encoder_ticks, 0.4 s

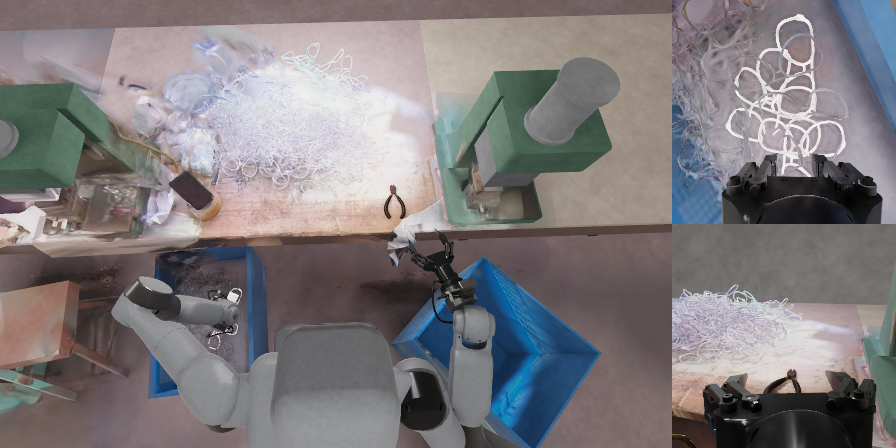R joints -98 65 71 136 38 -34 -27, 415 -310 144, 92 29 -25, 29 -96 -2, 88. L joints -6 -43 118 -88 -112 16 -35, 222 442 -373, -2 32 -95, -37 -88 -29, 35. Camera 79 -38 1154, 35 -1 -94, -3 -100 0
932,2782,2860,3592,2475,1659,1745,88,1981,1553,3390,1045,778,2229,1649,35

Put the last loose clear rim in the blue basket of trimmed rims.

932,2782,2860,3592,2475,1659,1745,88,1870,1588,3337,877,707,2308,1511,32
